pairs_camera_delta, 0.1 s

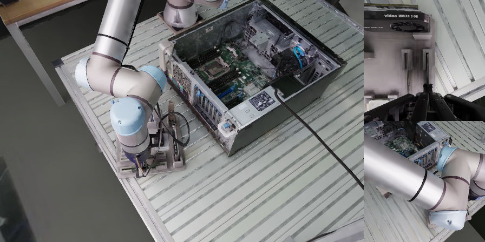R -121 142 909, 1 51 86, 14 85 -51, 1. Camera 889, 0 -51 -86

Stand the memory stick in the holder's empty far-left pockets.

position x=-1 y=+0 z=+0 grip=+18
